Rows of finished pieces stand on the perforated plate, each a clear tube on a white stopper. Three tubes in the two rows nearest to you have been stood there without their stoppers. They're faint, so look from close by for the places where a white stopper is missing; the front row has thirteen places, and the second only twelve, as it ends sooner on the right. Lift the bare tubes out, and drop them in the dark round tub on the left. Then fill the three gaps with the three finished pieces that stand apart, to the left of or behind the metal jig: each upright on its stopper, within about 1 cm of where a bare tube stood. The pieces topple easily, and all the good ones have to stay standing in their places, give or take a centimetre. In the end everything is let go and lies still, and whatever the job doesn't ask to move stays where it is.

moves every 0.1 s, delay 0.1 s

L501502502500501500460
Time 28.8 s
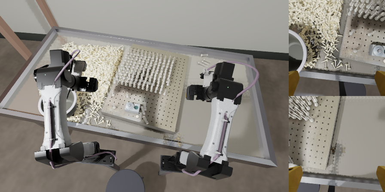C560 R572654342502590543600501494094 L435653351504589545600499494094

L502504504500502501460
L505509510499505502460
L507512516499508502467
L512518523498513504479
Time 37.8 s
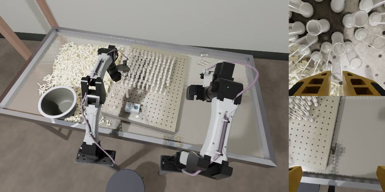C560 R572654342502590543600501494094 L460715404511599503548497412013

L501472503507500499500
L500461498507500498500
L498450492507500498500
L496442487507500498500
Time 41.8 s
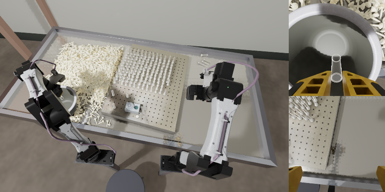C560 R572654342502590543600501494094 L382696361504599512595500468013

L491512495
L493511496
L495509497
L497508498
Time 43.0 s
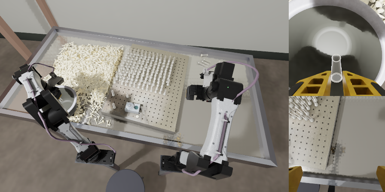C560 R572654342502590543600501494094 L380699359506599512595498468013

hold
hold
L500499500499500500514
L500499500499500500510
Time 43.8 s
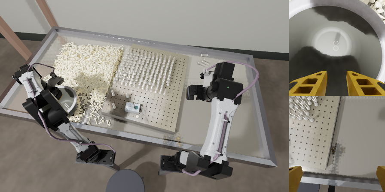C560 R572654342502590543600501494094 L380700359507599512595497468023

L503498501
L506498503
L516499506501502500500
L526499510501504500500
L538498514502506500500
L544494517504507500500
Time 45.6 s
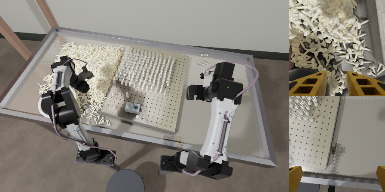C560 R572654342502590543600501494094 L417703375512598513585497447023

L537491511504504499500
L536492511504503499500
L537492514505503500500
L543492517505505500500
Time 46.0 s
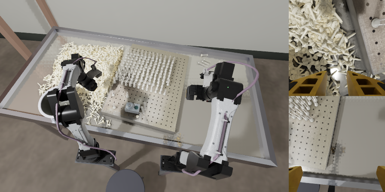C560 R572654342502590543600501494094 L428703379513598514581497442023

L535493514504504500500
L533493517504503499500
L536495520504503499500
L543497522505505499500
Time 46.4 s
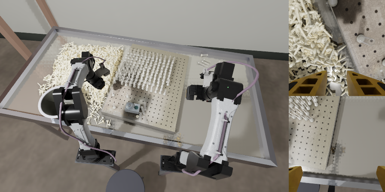C560 R572654342502590543600501494094 L439702383514598515577498437023

L536496517504504499500
L535496516504504499500
L537495519504504499500
L543496521504505499500
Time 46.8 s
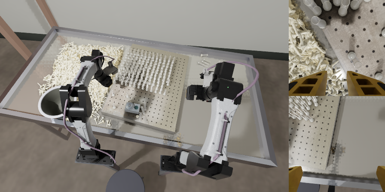C560 R572654342502590543600501494094 L450703387516597516573499432023

L536496516504504500500
L535496515504504500500
L537495518504504499500
L543496520504505499500
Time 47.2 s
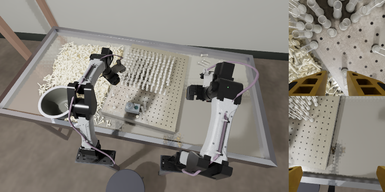C560 R572654342502590543600501494094 L461703392518597517569500427023

L535498514503504500500
L535498513502504500500
L537497515503504500500
L542497517504504500500
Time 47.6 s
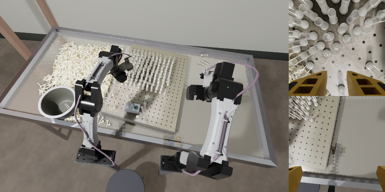C560 R572654342502590543600501494094 L472703398520596518564501423023

L536498512503504500500
L528503510501502501500
L521507509
L518509509500500501500
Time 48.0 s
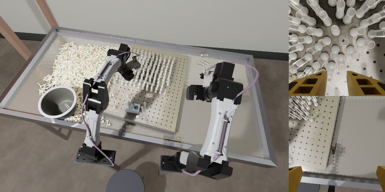C560 R572654342502590543600501494094 L482704402521596518560501420023

L518509507
L516505506501501502500
L514503505
L513502505501500502500
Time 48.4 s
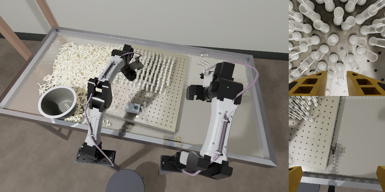C560 R572654342502590543600501494094 L486708404521596516559500419023

L512502505
L512504505
L512504504501500501500
L510502503
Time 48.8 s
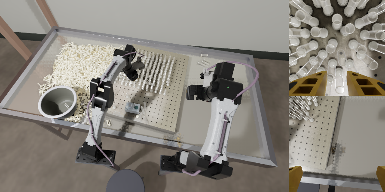C560 R572654342502590543600501494094 L488709405521597515559500419023

L508499502
L507498501
L507497502
L507497502
L507497501
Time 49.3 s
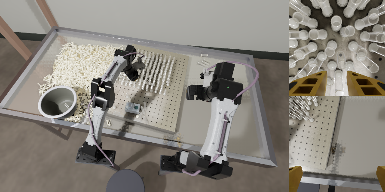C560 R572654342502590543600501494094 L489710405521597514559500419023

L505499500
L503500501
hold
L499500502
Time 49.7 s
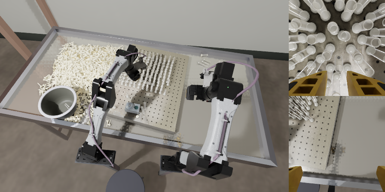C560 R572654342502590543600501494094 L491710405520597515558501419023

hold
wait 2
L501502499499501500500
L503504497
L503504497
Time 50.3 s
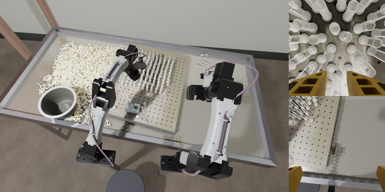C560 R572654342502590543600501494094 L491710405520597516559501419023

L503506497498501501500
L502509497
L502509498
L501508498
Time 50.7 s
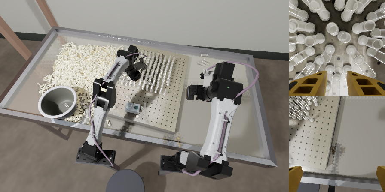C560 R572654342502590543600501494094 L491711405519597514558500419023

L501508498498501501500
L501509497
L500510497
L501506498
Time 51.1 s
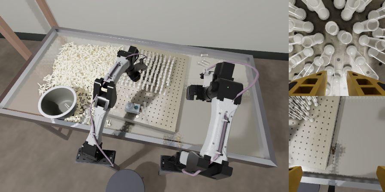C560 R572654342502590543600501494094 L491713405519597513558500419023

L501503498
L501503498
L501504498
L501504498
L501504497
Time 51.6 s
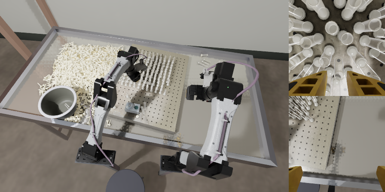C560 R572654342502590543600501494094 L491714405519597513558500419023

L500504497
L500504497
L500504497
L500502497
L500501498
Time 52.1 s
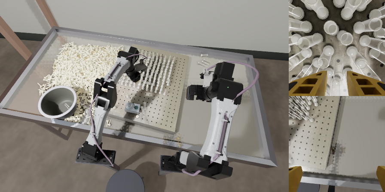C560 R572654342502590543600501494094 L491714405519597513558499419023

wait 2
L500498500
L500498501
L500498500
L500497501
L500498501
L500498501
L500498501
L500498501
L500498501
L500498501
L500498501
L500498501
L500498501
L500498501
L500498501
L500498501
L501498500500500500486
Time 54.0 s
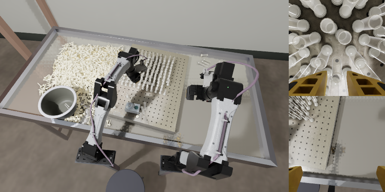C560 R572654342502590543600501494094 L491715404518598512558499418023

L501498501500500500486
L500498501500500500494
hold
L500503499
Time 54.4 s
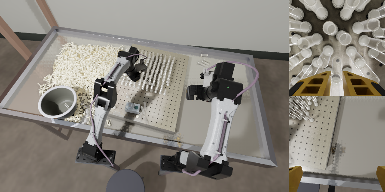C560 R572654342502590543600501494094 L492714405519597513558500418013

L500503499
L500499500500500500506
L500497500501500499500
L500489500502500499500
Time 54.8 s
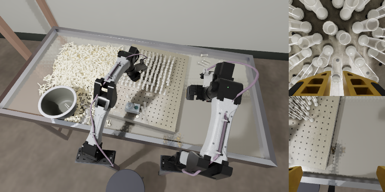C560 R572654342502590543600501494094 L492714405519597513558500418013

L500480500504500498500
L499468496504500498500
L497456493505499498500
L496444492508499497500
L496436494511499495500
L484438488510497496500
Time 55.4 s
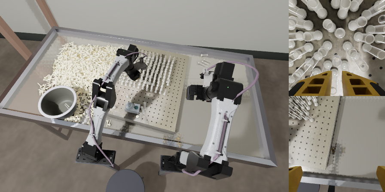C560 R572654342502590543600501494094 L491706403520597515558501418010

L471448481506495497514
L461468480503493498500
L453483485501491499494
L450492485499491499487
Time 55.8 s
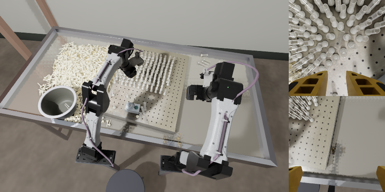C560 R572654342502590543600501494094 L484691398521595523561506421019

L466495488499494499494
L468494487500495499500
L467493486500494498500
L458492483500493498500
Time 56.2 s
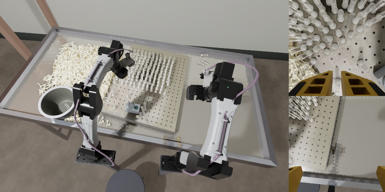C560 R572654342502590543600501494094 L472691394519596522567504426009

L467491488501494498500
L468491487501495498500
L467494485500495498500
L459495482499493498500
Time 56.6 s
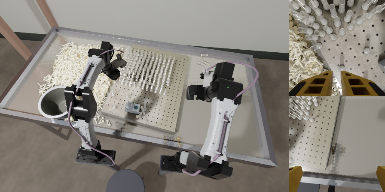C560 R572654342502590543600501494094 L461690391517596522572503430009

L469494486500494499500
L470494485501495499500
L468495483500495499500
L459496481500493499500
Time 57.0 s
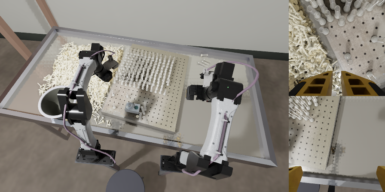C560 R572654342502590543600501494094 L451690387516596522576502435009

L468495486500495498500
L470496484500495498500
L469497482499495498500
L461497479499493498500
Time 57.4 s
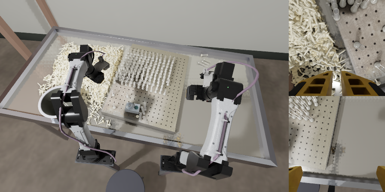C560 R572654342502590543600501494094 L439690384514596523581502441009

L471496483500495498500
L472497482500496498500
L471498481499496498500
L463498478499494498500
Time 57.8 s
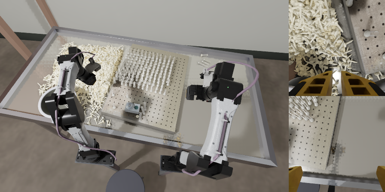C560 R572654342502590543600501494094 L428689380513597522585501447009

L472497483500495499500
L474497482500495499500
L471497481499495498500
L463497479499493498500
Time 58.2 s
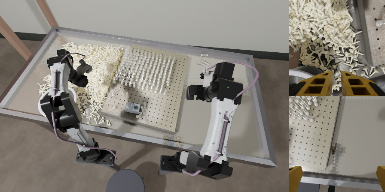C560 R572654342502590543600501494094 L417690375511597522588500453009

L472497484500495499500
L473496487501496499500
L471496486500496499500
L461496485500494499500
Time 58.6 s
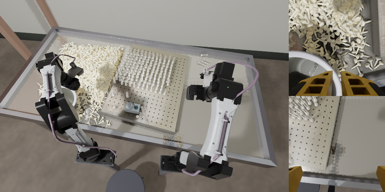C560 R572654342502590543600501494094 L407690370510597520591499459009

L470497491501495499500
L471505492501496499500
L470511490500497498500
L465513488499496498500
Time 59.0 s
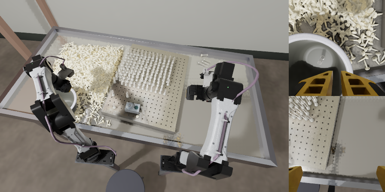C560 R572654342502590543600501494094 L396689366508597521594499465009

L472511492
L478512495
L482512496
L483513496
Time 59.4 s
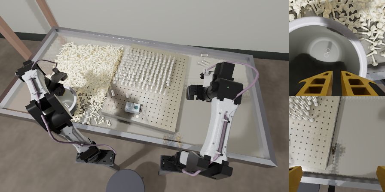C560 R572654342502590543600501494094 L388692362508598519595498468009

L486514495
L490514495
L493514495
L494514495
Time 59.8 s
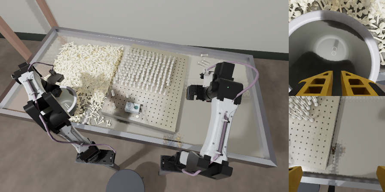C560 R572654342502590543600501494094 L383694361507598521595500467009

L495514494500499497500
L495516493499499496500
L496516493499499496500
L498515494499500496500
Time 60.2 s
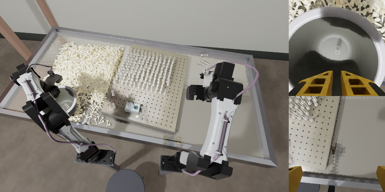C560 R572654342502590543600501494094 L380696361506597522595501468009

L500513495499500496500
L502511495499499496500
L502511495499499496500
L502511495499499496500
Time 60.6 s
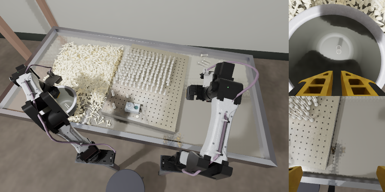C560 R572654342502590543600501494094 L379697361506597521594501467009

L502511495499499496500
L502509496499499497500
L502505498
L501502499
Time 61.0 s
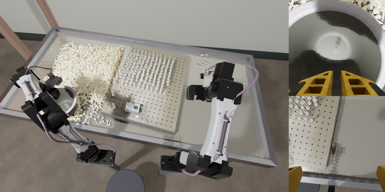C560 R572654342502590543600501494094 L380699359509597521595498468009

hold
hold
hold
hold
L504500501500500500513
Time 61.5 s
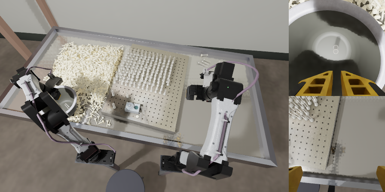C560 R572654342502590543600501494094 L380699359509597521595498468009

L508500502501501500513
L518499504501502500507
L527496507501503500500
L538491511502505501500
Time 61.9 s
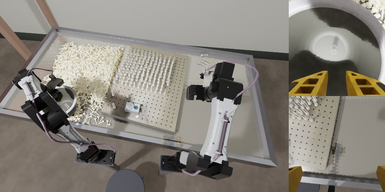C560 R572654342502590543600501494094 L382702359511597519594496467021

L545486514504505502500
L539483511505504502500
L539484510505503501500
L540486510504503501500
